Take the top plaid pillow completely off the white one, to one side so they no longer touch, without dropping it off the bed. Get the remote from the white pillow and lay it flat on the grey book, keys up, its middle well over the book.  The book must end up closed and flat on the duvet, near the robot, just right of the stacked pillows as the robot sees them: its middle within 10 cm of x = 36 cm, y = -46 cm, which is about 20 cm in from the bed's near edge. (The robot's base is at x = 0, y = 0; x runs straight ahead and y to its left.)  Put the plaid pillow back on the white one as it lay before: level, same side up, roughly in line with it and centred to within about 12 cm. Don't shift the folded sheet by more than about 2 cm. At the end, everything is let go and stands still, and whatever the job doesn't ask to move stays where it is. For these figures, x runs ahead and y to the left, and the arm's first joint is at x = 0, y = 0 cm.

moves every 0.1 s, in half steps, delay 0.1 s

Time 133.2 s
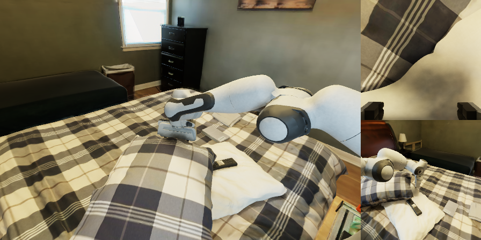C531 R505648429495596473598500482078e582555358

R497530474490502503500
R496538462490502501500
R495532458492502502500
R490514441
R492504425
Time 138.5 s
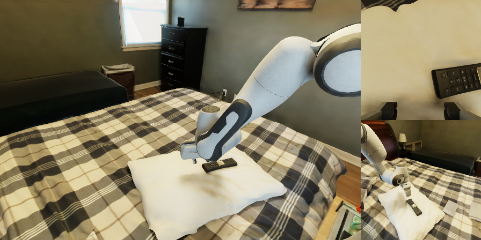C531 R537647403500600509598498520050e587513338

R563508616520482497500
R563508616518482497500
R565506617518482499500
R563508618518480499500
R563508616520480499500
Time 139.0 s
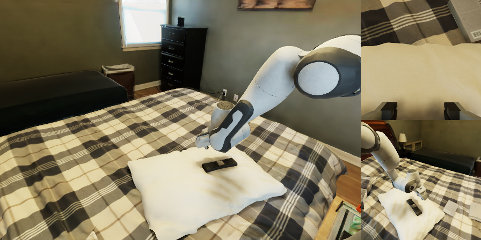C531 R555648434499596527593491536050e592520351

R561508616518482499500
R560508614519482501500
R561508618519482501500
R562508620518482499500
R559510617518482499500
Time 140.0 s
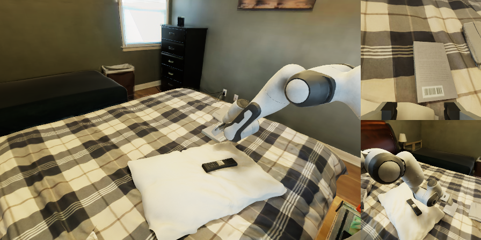C531 R577651475490587548582480554050e609538372

R506498500
R495498497
R495498497
hold
R504500501
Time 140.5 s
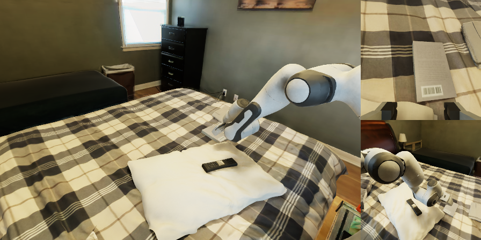C531 R578651476491587548582480553050e609538372

hold
hold
hold
R495522520500510500516
R490546540499520502516
R486554547500520500510
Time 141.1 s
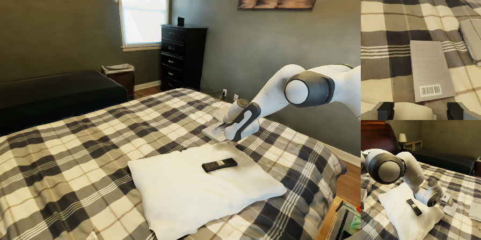C531 R578653477493588548585480549061e608540372

R486554547500520500500
R492548548500522500500
R490546546499520502500
R488546539501516502500
R492538533500512500500
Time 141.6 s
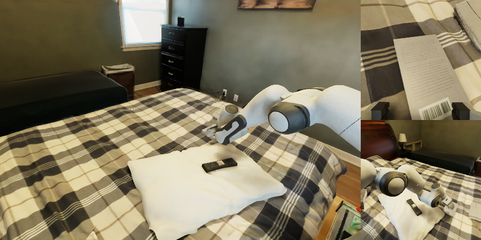C531 R575667488500588548593482533067e604561374

R493532529500510500500
R493524521498508501500
R497520513
R498518509
R497520505
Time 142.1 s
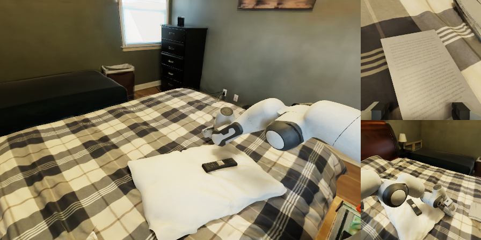C531 R574673493503588547595482527067e606576373

R497518505
R497512505
R499512502
R500514500
R500514500
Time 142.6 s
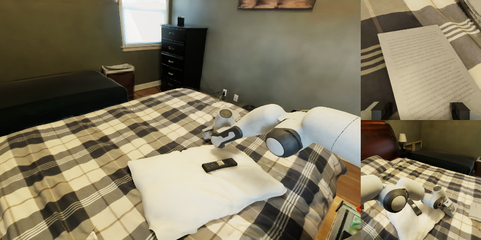C531 R574677494503588547595482527067e607582373

R500512500
R500510500
R499510498
R501510496
R501510496
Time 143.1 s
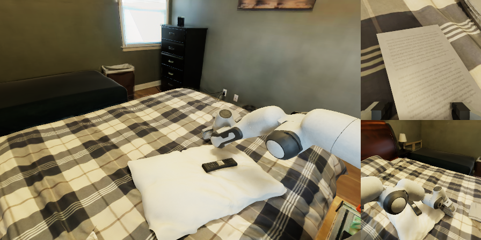C531 R574677494503588547595482526067e608584373

R501510496
R501510496
R501510496
R501510496
R501510496
R501510496
R501510496
R501510496
R506508498
R511508501
R514506505
R518504505501502502500
R516504506
R514504505
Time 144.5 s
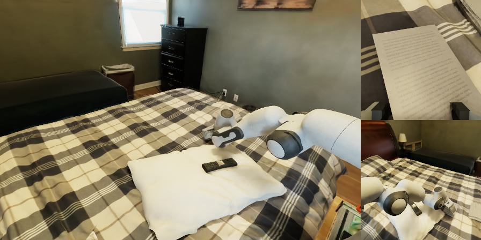C531 R576677495503588547595483526066e609584373

R514504505
R514504506500502500500
R514504506
R514504506
R516504506500502500500
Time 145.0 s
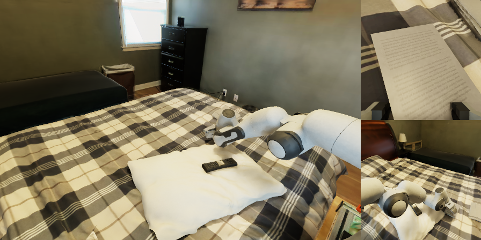C531 R579677497504588548595483524066e611585373

R516504506
R514504505500504500500
R513504503
R515504500
R518504497
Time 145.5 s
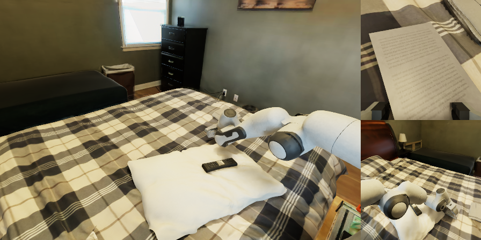C531 R582677498505588548596483522066e612586374

R519504493500502500500
R518504491
R514506490
R516506491498502499500
R516506491e508484506
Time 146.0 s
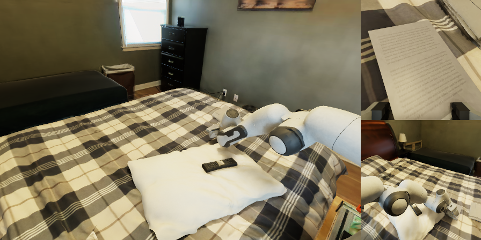C531 R586677497505587548596483521066e611581375

R518506491495504497500e508482506
R518506491
R518506491
R516506491498502499500
R518506491495502497500
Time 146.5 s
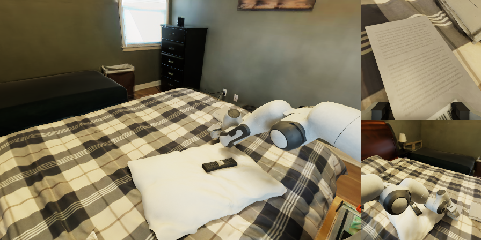C531 R589677496507588547596482520066e612578376

R518506491495502497500
R520506490
R520506490498502499500
R520506490495504497500
R518506491495504497500
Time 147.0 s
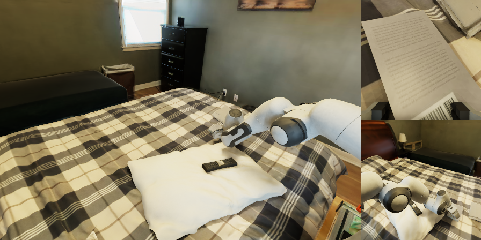C531 R592677494509589544596481519066e612574376

R518506491
R512506492
R509506495
R505506496
R503506497
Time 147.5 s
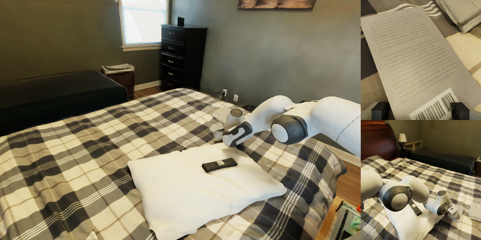C531 R594677493510590543596480518066e612572377

R503506497
R503506497
R503506497
R503506497
R503504497
R503504497
R503504497
R503504497
R503504497
R501488496
R500472494
R499460496500500500460
R494454502501500502460
R521476517502500506460
R546492531505500511472
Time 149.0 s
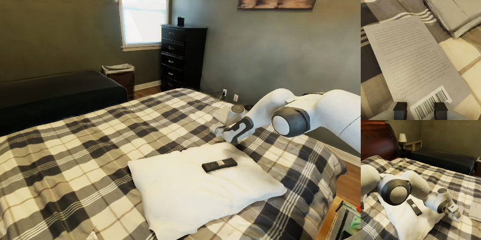C531 R596671493511590542597481517018e612566377

R564500545508500514493
R560498546508500514500
R547496543506498515500
R547494543508498514500
R547504537508500512500
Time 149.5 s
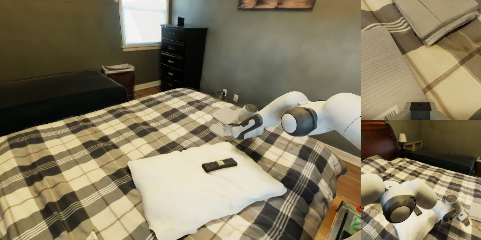C531 R612671502501588547598490515000e624572380

R538512531505500511500
R509524518504498505500
R497526511
R486520502
R485506498
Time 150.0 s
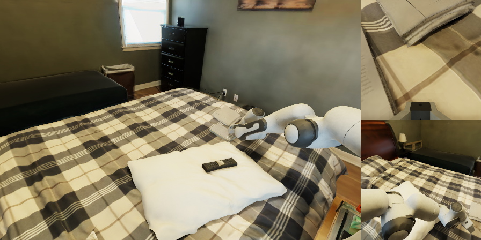C531 R618677506497587549599495515000e631584379

R482500488495504504500
R477502477491506505500
R473504470489508505500
R473506468489508505500
R471504469487508506500
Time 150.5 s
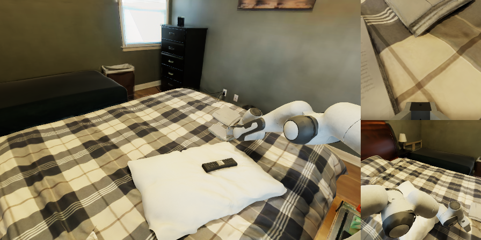C531 R614678501496590544599499511000e629580379

R469502469485510506500
R465500470485512506500
R461502471487510506500
R461502471486510504500
R462498473485512504500
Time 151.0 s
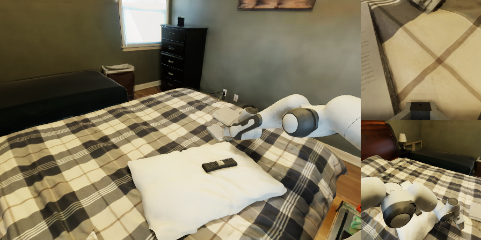C531 R607680494496594533600504501000e625573380

R461494479486512504500
R465492485488510503500
R470494488490508501500
R470494489490508501500
R481492497496504501500
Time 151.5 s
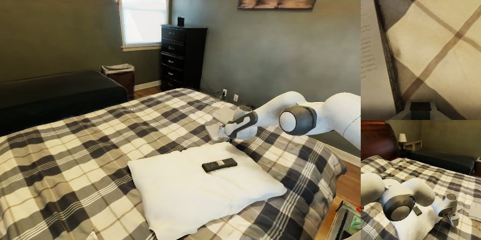C531 R599680488496598521599506490000e621570380

R492494502
R501496504
R499494504
R495492505
R495492505
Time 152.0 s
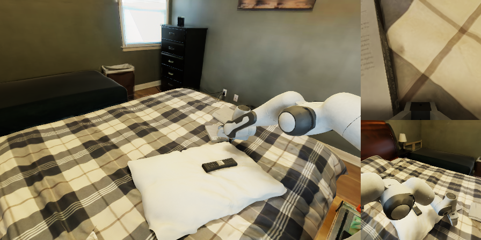C531 R598680487497598520599506489000e620570379

R496496501
hold
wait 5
R501482502
R502466501
R504456501
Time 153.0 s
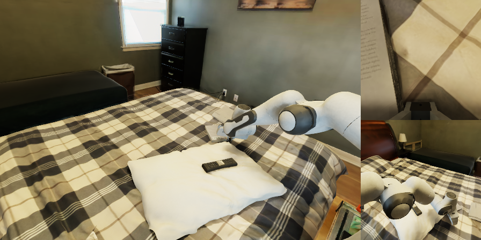C531 R597678488496598521599506489000e620568379

R504460499
R482478503509498494540
R461490509515496488540
R439502511522494482540
R437504513524494481540
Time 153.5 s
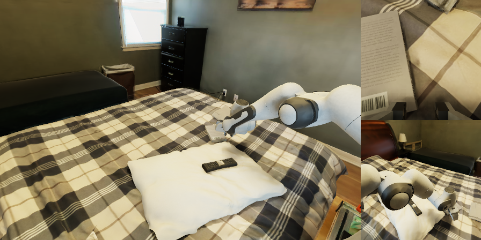C531 R592670489500596527600502492038e615562378

R443502520526494481524
R445502517526494481511
R445502517524494483500
R452502515521496486500
R468502513516498489500
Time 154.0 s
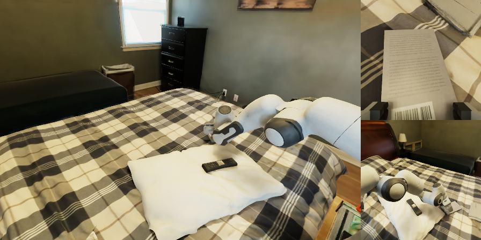C531 R576670492512587547599488498069e603572373

R483512513511498493500
R490520509505500495500
R494522510
R494510508
R495506505
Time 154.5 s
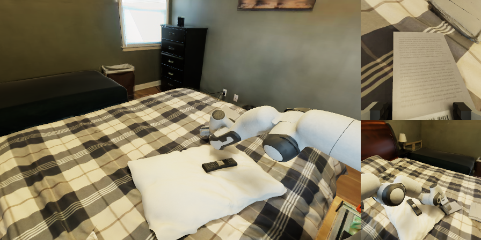C531 R572674494515584553599483497069e603582371

R499510504
R499518502
R499514504
R499510502
R499508502
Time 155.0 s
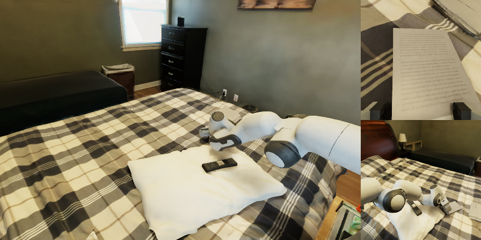C531 R572676495515584553599483497069e606588370

R498508501
R500504500
R499504498
R499504498
R501504498
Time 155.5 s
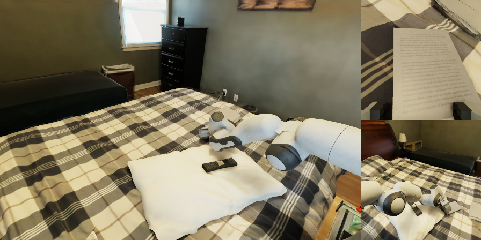C531 R572677495515583553599483497069e608591370

R499504498
R499504498
R499504498
R499504498
R499504498
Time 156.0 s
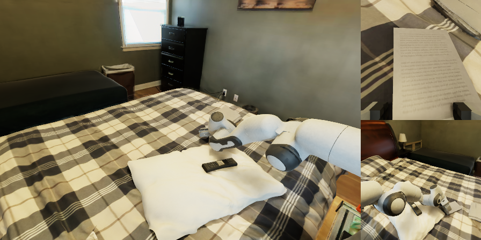C531 R572677495516583553599483497069e608591370

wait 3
R506504498
R512504497
R515504496500502500500
R522504496
R520504497500504500500
R520504497
R522506496498506499500
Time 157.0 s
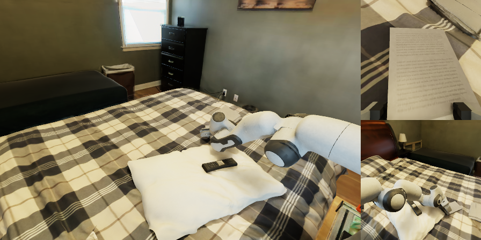C531 R574677495516583554599484496069e606587371

R524506496496506499500
R524506496496506499500
R526506495496504499500
R523506494496504499500
R521506494496506499500
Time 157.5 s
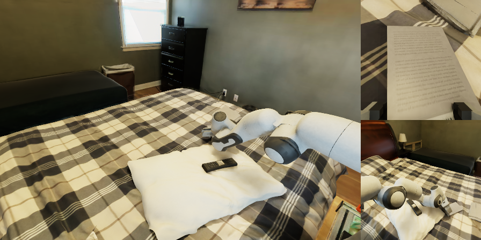C531 R577677494518584552598484493070e605584371

R521506494496506501500e506482509
R521506494496506501500e508482508
R523506494
R523506494496504499500
R521506492496506499500
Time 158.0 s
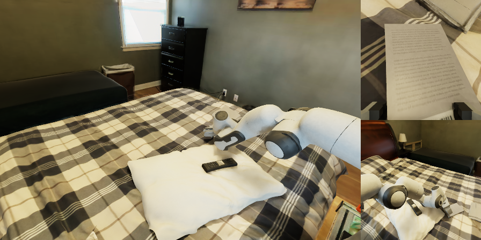C531 R580677494519585549598484490070e606581372

R523506492496506499500
R521506492496504501500
R523506492496504501500
R517506495
R514506496
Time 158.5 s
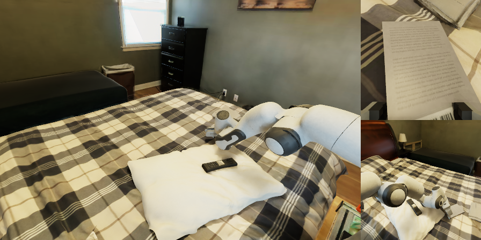C531 R583677493520586547598484487070e605578373

R510506497
R508506498
R508506498
R508506498
R508506498
R508506498
R508506498
R508506498
R508506498
R508506498
R508506498
R506504507502500499500
R502504514504498499500
R499504521506496498500
R496502524506494500500
R500500500500500500500
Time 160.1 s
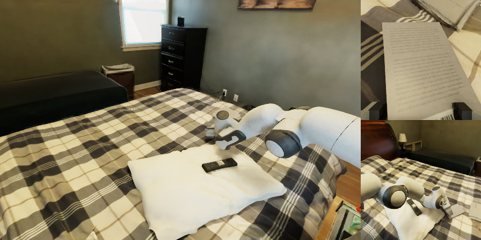C531 R583677494521585548598483487070e606580373

R500500500500500500500
R504502491
R499500498
hold
hold
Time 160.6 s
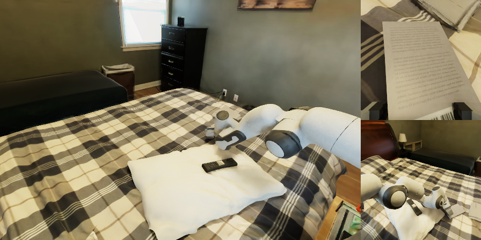C531 R583677494521585549598483487070e606581373

R498496501
R496490499
R495490512502490501500
R495490526506480500500
R501494533508480500500
R504498530506484500500
R496500516504490501500
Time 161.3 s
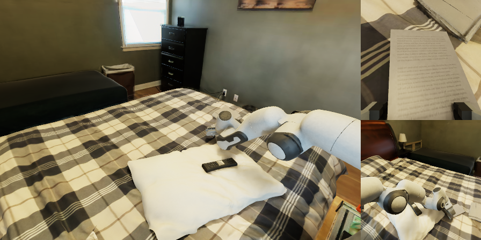C531 R583676498515583554599483498070e610585373

R498502507
R502504501500502500500
R506504498
R507506496
R511508493500504500500
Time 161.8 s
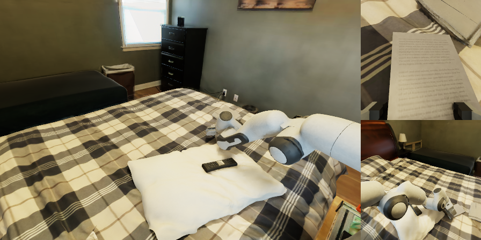C531 R583676500513582555599484500070e612589373

R514510492
R514512492498506499500
R516514489496506499500
R518514489496506499500
R519514486493506498500
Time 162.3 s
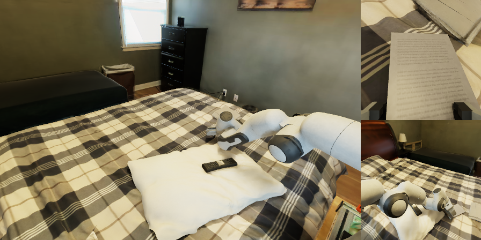C531 R584676499514582555599485497070e611587373

R519514486493506498500
R519514486494506500500
R519514486494506500500e506484507
R519514486494508500500e506484507
R521514486494508500500
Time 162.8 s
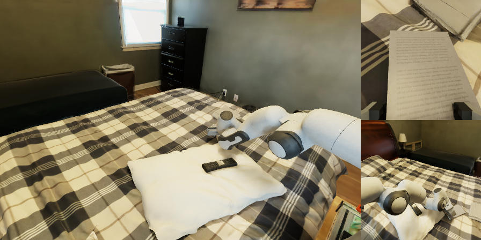C531 R585676498516584552599484494070e611583374

R519514486494506500500
R519514485494506500500
R515514488494504500500
R513514488
R510514491
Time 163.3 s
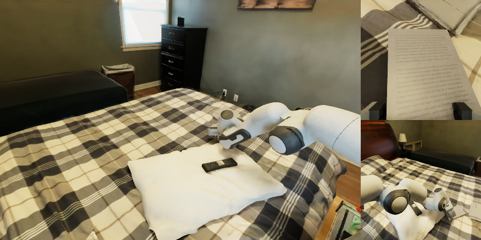C531 R587676497518585550598485491070e611580375

R510514491
R510514491
R510514491
R510514491
R510514491
R510514491
R510514491
R510514491
R510514491
R510514491
R514514490500504500500
R518512489502504499500
R522512488502506499500
R524514487
R524514489498506499500
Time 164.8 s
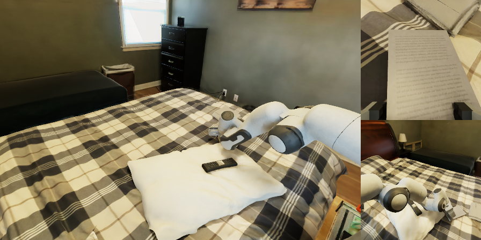C531 R588676496518584551598485489070e610579375

R524514489498506499500
R526514489498506499500
R526514489496506499500
R528514488495506497500
R528516488493506498500
